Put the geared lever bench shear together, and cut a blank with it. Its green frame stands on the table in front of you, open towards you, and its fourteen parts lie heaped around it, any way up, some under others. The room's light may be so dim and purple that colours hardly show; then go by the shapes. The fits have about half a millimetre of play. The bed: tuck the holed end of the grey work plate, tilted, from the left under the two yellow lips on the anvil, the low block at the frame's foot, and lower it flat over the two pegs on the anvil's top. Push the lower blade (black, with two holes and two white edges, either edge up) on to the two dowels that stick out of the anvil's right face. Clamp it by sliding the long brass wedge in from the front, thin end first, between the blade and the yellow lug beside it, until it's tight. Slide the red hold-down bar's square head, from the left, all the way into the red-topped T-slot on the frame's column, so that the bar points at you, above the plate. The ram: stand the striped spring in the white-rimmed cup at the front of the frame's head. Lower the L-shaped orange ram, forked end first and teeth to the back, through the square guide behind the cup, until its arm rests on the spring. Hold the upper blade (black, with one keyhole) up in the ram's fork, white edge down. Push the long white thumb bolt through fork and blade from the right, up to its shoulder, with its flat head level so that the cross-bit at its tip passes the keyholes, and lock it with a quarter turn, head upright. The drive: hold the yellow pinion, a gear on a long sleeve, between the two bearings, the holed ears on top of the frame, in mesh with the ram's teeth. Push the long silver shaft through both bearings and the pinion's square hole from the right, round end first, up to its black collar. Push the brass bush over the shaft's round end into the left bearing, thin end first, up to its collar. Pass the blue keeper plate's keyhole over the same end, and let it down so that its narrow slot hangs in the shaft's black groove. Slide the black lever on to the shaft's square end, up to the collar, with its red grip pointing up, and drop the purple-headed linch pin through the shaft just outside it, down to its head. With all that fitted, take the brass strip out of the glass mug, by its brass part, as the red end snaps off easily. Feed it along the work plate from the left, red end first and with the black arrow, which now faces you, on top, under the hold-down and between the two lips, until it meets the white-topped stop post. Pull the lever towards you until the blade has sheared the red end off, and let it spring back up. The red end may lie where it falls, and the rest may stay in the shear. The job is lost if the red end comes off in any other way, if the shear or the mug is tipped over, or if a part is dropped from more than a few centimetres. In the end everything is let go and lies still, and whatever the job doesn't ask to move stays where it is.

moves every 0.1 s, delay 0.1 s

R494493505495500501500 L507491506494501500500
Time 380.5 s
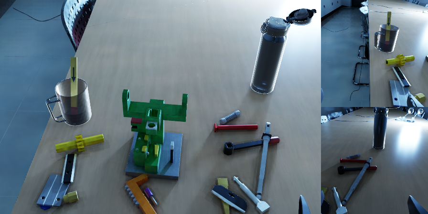C541 R568615327502507600600500498085 L422619332509511599600496491086

R489487511490499502500 L513481512489501500500
R485475517486500503500 L519466519486501500500
R483472520484501504500 L520461522483500500500
R482472520482501505500 L521464523480501500500
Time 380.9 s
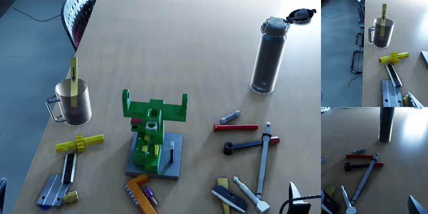C541 R562608332499525597600503501085 L429609338512530595599495489086

R483476519480501505500 L522468521478501500500
R482477519479500504500 L523470520477501500500
R481478518479500504500 L523470519477501500500
R480479518479500504500 L522471518476501500500
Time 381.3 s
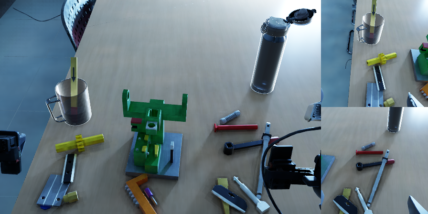C541 R555597341497548588600508499085 L438595348514554583599492488086

R479478517479500505500 L522471517476502501500
R479479516478499504500 L520477512479502501500
R480479515478499504500 L517483508482502500500
R486487508484500503500 L509493501489501500500
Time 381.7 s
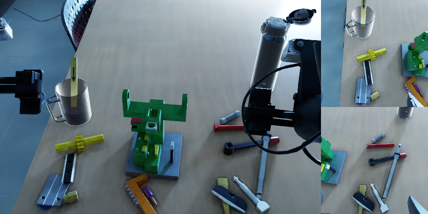C541 R547587349493568572599513498085 L446584355514573567599491489086

R492495501490500502500 L503500497494500500500
R496497499493500501500 L500501496
R495496501495500501500 L501500498
R496496502495500501500
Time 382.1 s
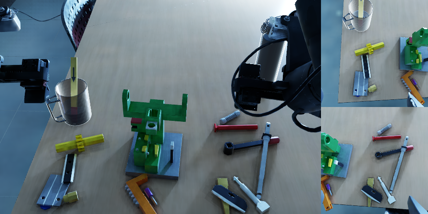C541 R545585351491575565599515496085 L446585355514576563599490489086

R496496501496500501500
R498497500
hold
hold
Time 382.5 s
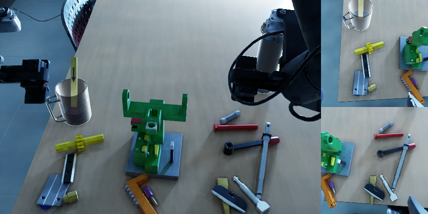C541 R544584351490577563599516496085 L447585354514576563599490489086

hold
hold
L502513503497499501460
L504527507493498501460
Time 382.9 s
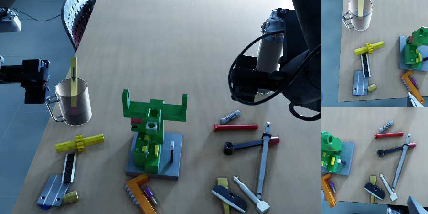C541 R544584351490577563599516496085 L447585354514577563599490490073

L504538510490497502466
L502540512490496502485
L501536511491496502495
L501536511491496502500
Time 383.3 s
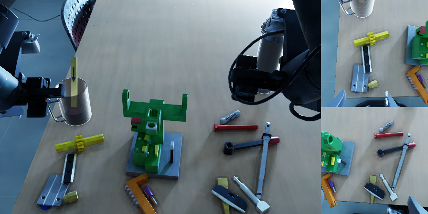C541 R544584351490577563599516496085 L448600358510585552600492495040

L502537511491496502500
L501537511491496502500
L501538511491496502500
L501538511491496502500
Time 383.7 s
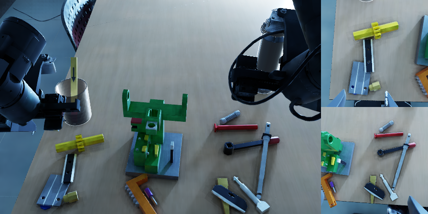C541 R544584351490577563599516496085 L449613361505591541600495500040

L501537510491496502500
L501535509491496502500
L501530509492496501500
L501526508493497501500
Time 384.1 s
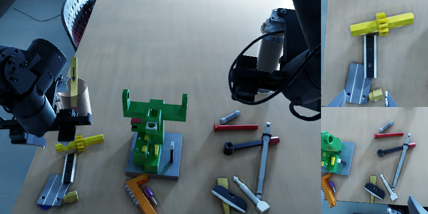C541 R544584351490577563599516496085 L450627364500595530600498504040

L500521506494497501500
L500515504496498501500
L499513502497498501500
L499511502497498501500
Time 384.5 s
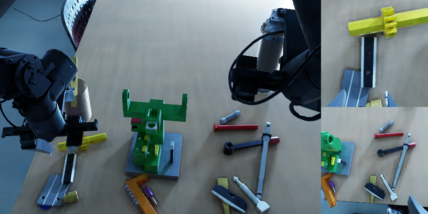C541 R544584351490577563599516496085 L450634366499597525600499507040

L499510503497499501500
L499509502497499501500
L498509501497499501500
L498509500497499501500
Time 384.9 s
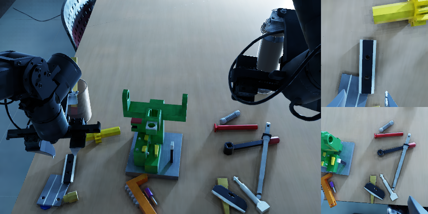C541 R544584351490577563599516496085 L451637367498598522600500508040

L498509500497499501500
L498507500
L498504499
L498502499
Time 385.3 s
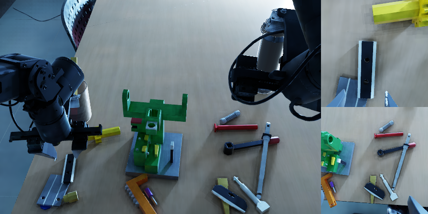C541 R544584351490577563599516496085 L451639368497598520600501508040

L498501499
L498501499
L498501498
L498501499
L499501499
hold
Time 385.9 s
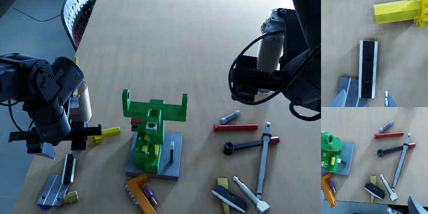C541 R544584351490577563599516496085 L450639368497598520600501509040

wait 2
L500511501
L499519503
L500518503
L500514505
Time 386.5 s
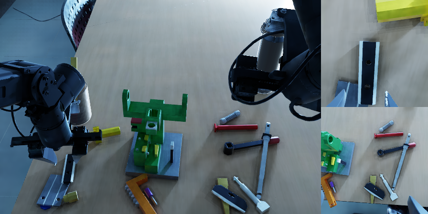C541 R544584351490577563599516496085 L450644367496598518600502509040

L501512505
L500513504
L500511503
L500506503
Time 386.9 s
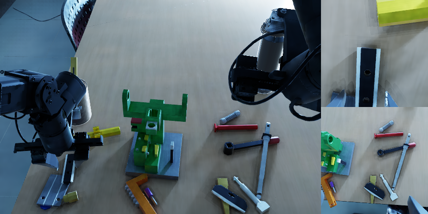C541 R544584351490577563599516496085 L450648368497598519600502510040

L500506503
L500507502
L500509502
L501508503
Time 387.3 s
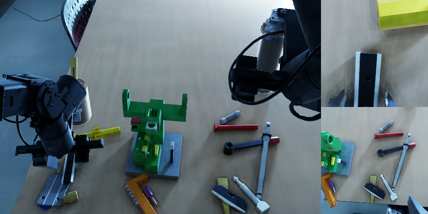C541 R544584351490577563599516496085 L450651369497598519599502510040

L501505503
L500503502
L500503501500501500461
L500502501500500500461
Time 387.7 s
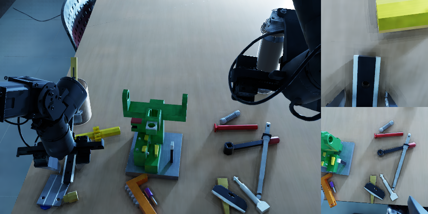C541 R544584351490577563599516496085 L450651369497598519600501510033

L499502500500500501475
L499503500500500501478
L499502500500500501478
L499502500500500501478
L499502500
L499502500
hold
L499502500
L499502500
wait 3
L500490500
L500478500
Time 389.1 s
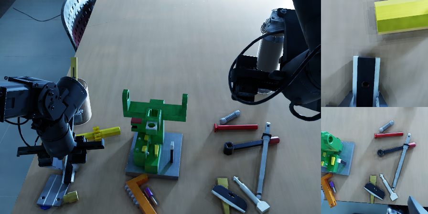C541 R544584351490577563599516496085 L450651370497598519600501510023

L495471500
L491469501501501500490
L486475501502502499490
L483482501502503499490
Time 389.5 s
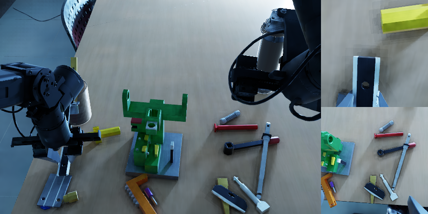C541 R544584351490577563599516496085 L447643370496598519600502509023

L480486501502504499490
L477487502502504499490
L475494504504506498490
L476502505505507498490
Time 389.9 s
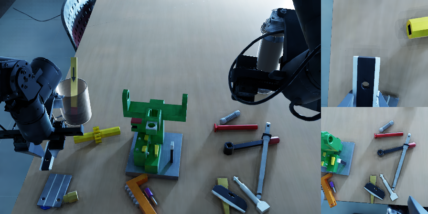C541 R544584351490577563599516496085 L438641370497598520600502505023

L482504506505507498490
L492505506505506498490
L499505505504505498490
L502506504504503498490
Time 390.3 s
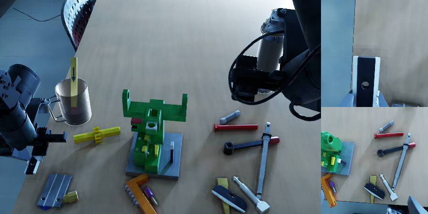C541 R544584351490577563599516496085 L432646371499597523600501499023

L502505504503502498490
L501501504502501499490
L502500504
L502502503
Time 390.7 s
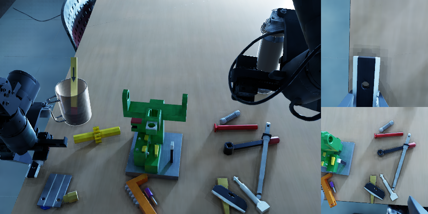C541 R544584351490577563599516496085 L432648371500597524600501498023

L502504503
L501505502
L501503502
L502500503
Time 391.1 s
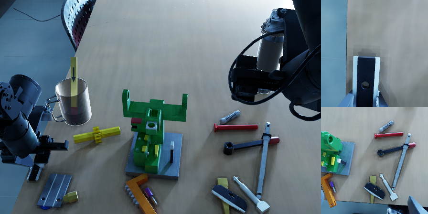C541 R544584351490577563599516496085 L432651371500597524600501498023

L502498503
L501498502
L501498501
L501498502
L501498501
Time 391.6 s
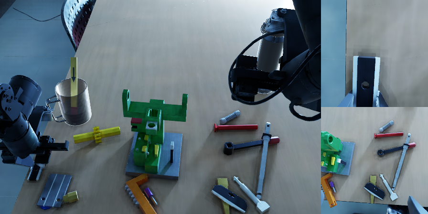C541 R544584351490577563599516496085 L432651372500597525600501498023

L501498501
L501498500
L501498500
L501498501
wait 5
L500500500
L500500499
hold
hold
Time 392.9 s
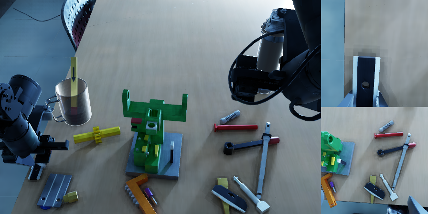C541 R544584351490577563599516496085 L433651372501597525600500498023

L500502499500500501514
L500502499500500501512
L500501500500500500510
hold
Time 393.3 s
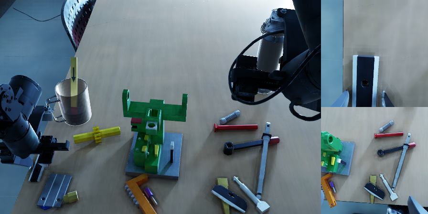C541 R544584351490577563599516496085 L433651372501597525600500497034

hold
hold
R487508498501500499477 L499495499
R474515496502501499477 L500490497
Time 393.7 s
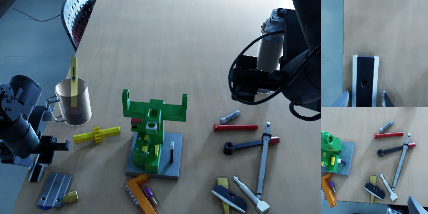C541 R542585351490577563599515496075 L433651372501597525600500497034

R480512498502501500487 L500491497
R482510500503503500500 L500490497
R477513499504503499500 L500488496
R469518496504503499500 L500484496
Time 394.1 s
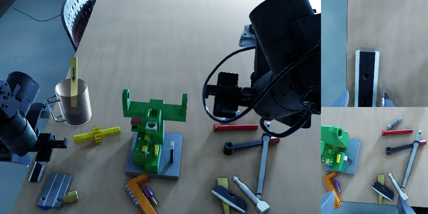C541 R532591349491576564599514497063 L433647371501597525600500497034

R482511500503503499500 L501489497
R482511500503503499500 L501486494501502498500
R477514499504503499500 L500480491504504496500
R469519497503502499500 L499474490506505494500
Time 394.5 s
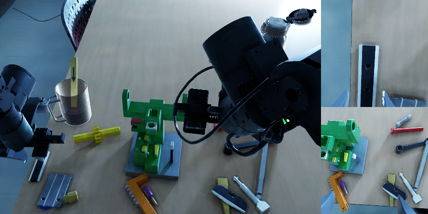C541 R522596348493574566599512496063 L433641369503596528600498496034

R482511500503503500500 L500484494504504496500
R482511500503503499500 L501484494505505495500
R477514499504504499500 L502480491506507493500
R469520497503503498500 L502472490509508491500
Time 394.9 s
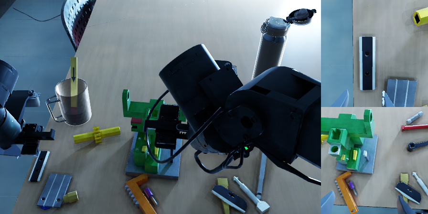C541 R513602347495573568599511496063 L432633366511593534599492490034

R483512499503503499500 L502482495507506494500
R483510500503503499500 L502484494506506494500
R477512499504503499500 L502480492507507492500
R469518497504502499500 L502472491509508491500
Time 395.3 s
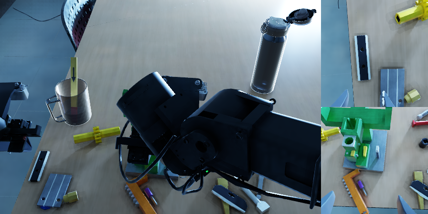C541 R503608345497571570599509495063 L432625363521588542597485483034

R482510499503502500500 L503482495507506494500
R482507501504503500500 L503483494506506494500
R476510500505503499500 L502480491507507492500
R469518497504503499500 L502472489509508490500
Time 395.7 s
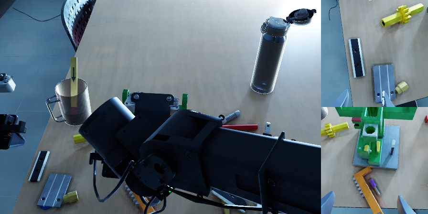C541 R494614344499569572599508494063 L432617361531582548594479475034

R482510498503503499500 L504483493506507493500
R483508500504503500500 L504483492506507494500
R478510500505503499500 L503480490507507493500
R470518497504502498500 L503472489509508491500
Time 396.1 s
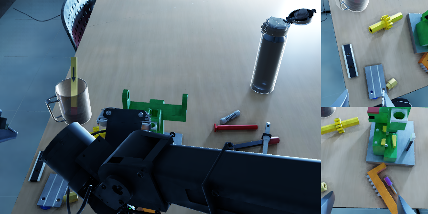C541 R484619343500567574599507493063 L431609357541574554591475466034

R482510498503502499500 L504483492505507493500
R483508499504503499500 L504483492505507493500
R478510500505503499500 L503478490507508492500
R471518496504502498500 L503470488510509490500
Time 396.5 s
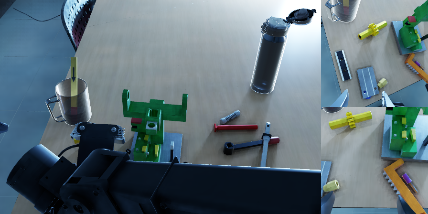C541 R474625342502565576599507492063 L431601354550566556586470458034

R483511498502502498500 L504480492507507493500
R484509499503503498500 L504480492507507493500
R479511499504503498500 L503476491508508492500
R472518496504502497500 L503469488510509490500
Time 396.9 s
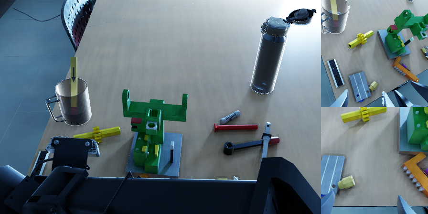C541 R464631341503563577599506491063 L431593351560555558580468449034

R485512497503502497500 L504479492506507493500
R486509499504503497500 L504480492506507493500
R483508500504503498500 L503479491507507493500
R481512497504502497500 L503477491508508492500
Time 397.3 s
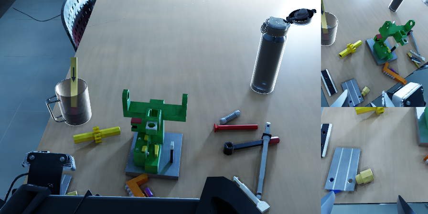C541 R456635340505562579599505490063 L431587349566547558574466442034

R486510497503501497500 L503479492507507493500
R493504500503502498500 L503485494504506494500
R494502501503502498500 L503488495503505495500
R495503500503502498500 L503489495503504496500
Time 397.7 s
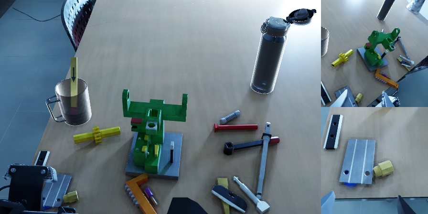C541 R450640339505560580599504490063 L432580346572538557569467435034

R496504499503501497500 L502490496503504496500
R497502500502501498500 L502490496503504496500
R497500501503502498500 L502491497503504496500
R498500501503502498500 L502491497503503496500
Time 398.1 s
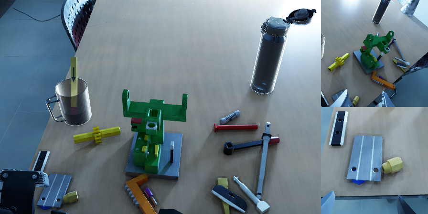C541 R446642338506559580599504490063 L432577345575534556566467432034

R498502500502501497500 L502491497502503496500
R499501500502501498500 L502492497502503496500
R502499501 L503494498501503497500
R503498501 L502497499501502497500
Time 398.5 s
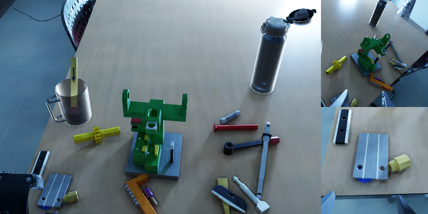C541 R444643338507559580599503489063 L432575344577532556564467431034

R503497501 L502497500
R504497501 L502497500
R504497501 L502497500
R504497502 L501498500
